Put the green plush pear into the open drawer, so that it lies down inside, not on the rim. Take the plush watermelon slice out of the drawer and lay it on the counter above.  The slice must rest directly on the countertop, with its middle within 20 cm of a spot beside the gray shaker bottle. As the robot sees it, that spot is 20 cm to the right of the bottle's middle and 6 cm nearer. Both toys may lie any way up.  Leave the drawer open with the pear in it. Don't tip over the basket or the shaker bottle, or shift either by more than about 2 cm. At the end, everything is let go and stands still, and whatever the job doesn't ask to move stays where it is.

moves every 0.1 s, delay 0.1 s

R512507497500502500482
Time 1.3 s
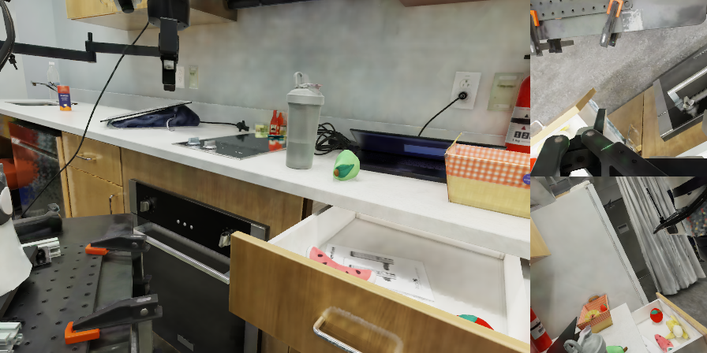C516 R455506405501599485473515595088e374409332

R524514493501504500482
R544526487502509499485
R560535481502513499495
R570542477502517500500
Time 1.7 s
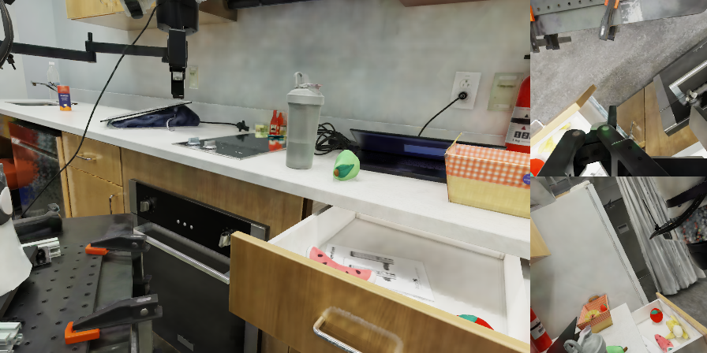C516 R464510403502599487480513597070e379407336

R574546477502519500500
R575547478502522500500
R576547481503523500500
R577545483503524500500
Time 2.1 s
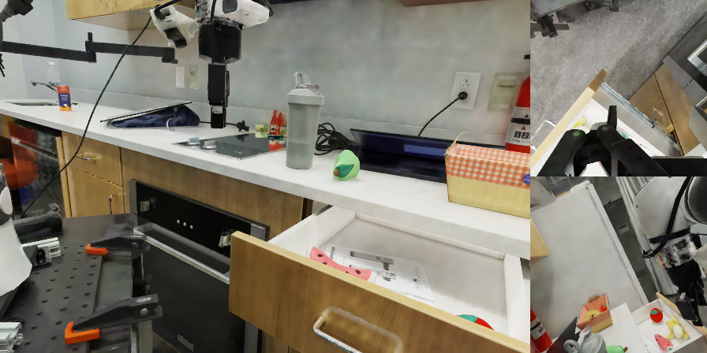C516 R485524395501600491500509600070e395403345

R578545485504524500500
R579545485504524501500
R580546485504524501500
R581546484503524500500
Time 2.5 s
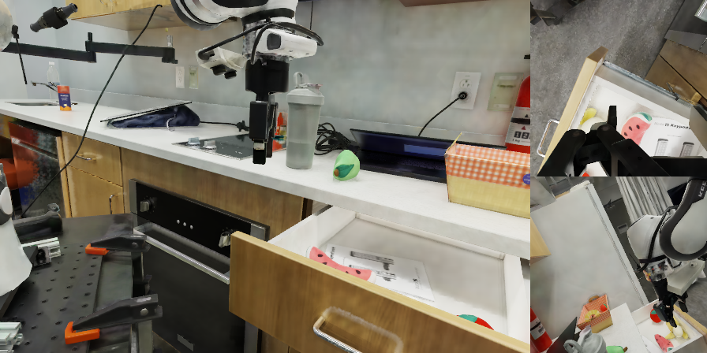C516 R507536389500600496523504597070e419404349

R581547484503523500500
R575544486502519500500
R569541487502516500500
R558533490501512500500
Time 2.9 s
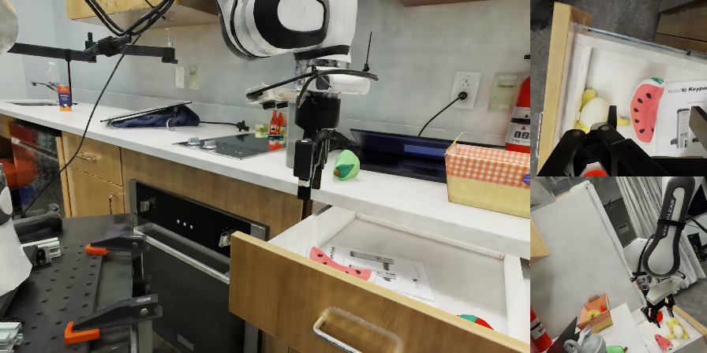C516 R527549384499600500542501591070e441410349

R548526493501510500500
R533516496500506499500
R521507498499504499500
R511502499499502499500
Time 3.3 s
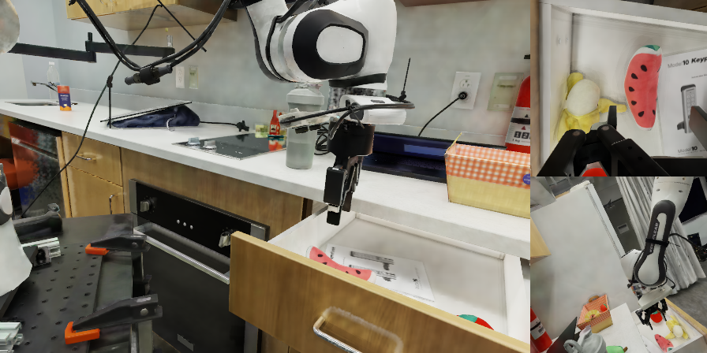C516 R538556382499600502548499588070e452416349

R507499499
R505498498
R504498498
R503499498
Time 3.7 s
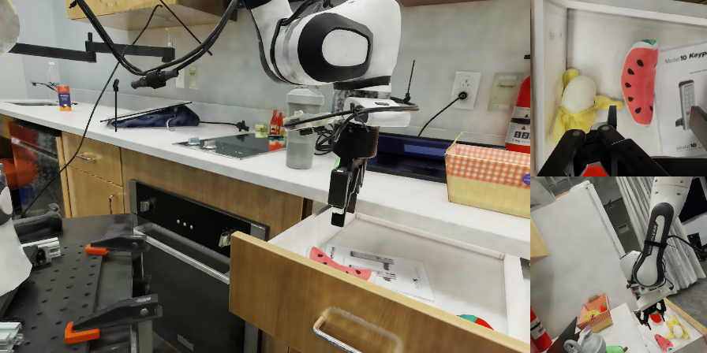C516 R539556382499600501549499587070e453417349

R502500498
hold
hold
hold
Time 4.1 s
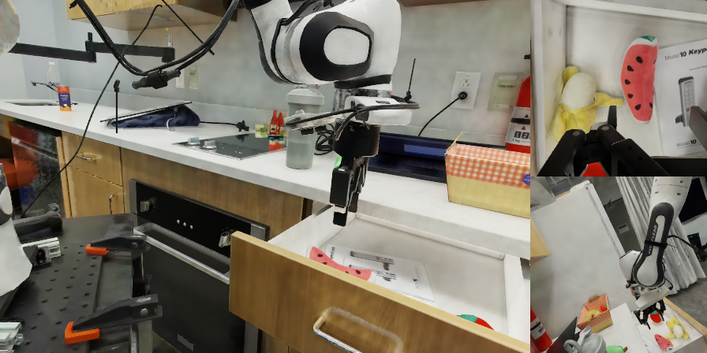C516 R539556382500600501549499587070e453417349

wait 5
R499521499499498500500
R499543498499496500500
R499560499500496500500
R501570501501496500500
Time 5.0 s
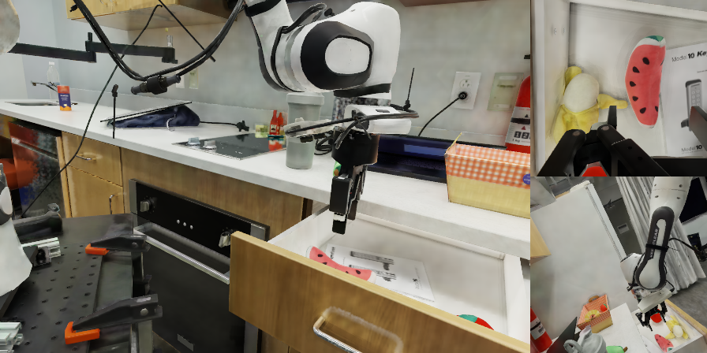C516 R539563380499600499547501588070e457421350

R503565503501497499500
R505555505
R506540505
R507528506
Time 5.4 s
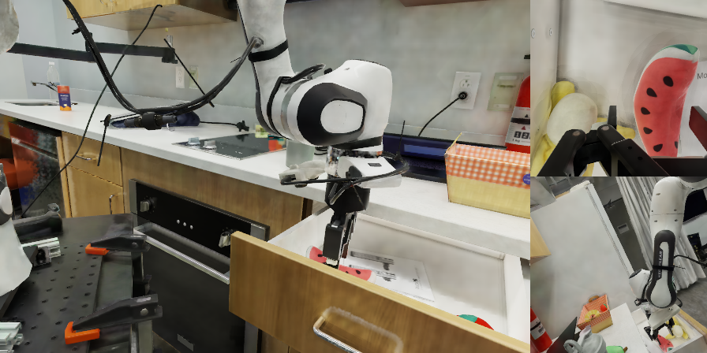C516 R537582380497600500545501589070e467429351

R507518505
R506513504
R505508503
R504504503
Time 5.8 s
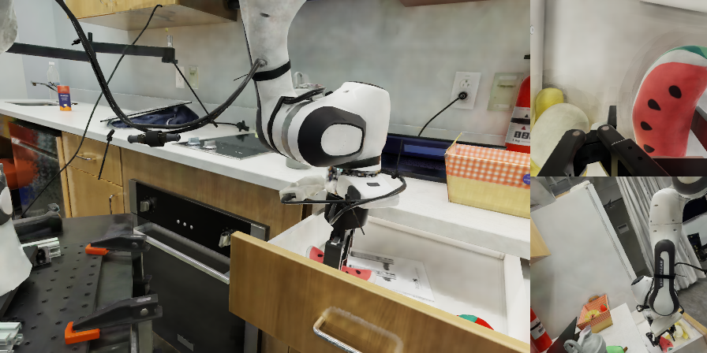C516 R538587380498600500545501590070e470433352

R503502503
R503500503
R503500503
R501500503
